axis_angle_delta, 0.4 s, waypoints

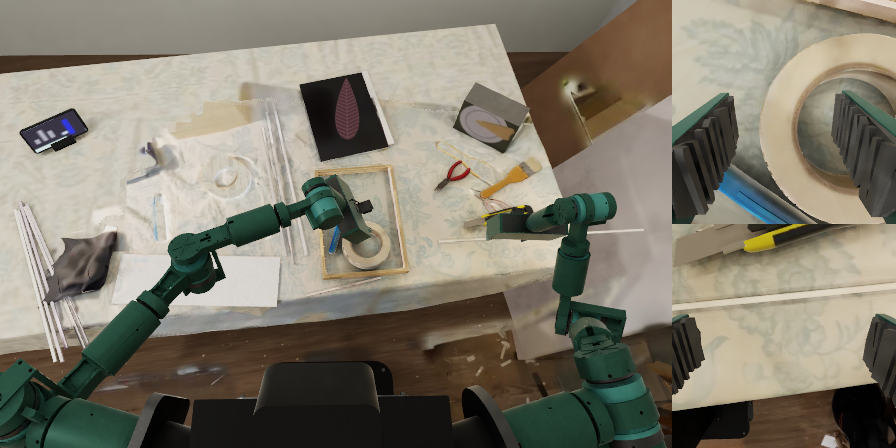R 432 -459 83, 22 0 -97, -4 -100 -1, 80. L 483 -96 66, 14 -39 -91, -94 -34 0, 47. Camera 2 -15 1155, 40 -1 -92, -1 -100 1

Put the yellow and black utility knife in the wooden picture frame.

right position: 0.1 0.2 0.1; rotation: 0.25 -0.57 -0.78 0.1
left position: -12.4 7.6 -0.2; rotation: 0.73 0.30 -0.61 8.5; gripper: 4.7
